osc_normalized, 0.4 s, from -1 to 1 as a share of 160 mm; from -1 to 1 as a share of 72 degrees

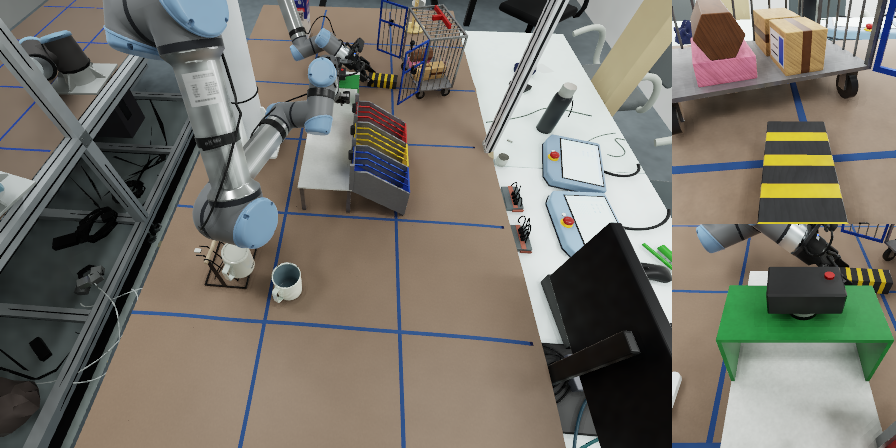R 343 -80 245, 1 64 -77, 100 -1 0, 78. L 513 422 29, 82 -9 -57, -10 -99 0, 79. Camera 436 -1135 1007, -4 57 -82, 100 7 0

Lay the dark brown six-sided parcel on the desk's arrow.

[0.000, 0.000, 0.000, 0.000, 0.000, 0.000, -0.77, 0.031, 0.009, 0.336, -0.002, -0.004, 0.025, -0.96]
